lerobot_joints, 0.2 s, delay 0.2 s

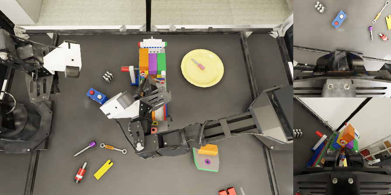R joints 12 36 -12 -71 97 71, 100 8 197, 97 -4 -25, 15 -71 69, 9. L joints 21 -28 36 1 82 11, 79 276 198, 1 0 -100, -98 -18 -1, 27. Camera -119 9 684, 32 0 -95, -1 -100 -1
{"right_j1.pos": 12.4, "right_j2.pos": 36.4, "right_j3.pos": -11.6, "right_j4.pos": -71.1, "right_j5.pos": 97.0, "right_j6.pos": 70.8, "right_grip.pos": 14, "left_j1.pos": 20.5, "left_j2.pos": -27.7, "left_j3.pos": 35.7, "left_j4.pos": 0.8, "left_j5.pos": 82.3, "left_j6.pos": 10.7, "left_grip.pos": 43}

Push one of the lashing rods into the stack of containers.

{"right_j1.pos": 12.0, "right_j2.pos": 37.9, "right_j3.pos": -13.5, "right_j4.pos": -70.3, "right_j5.pos": 98.0, "right_j6.pos": 67.7, "right_grip.pos": 0, "left_j1.pos": 20.5, "left_j2.pos": -27.7, "left_j3.pos": 35.7, "left_j4.pos": 0.8, "left_j5.pos": 82.3, "left_j6.pos": 10.7, "left_grip.pos": 42}
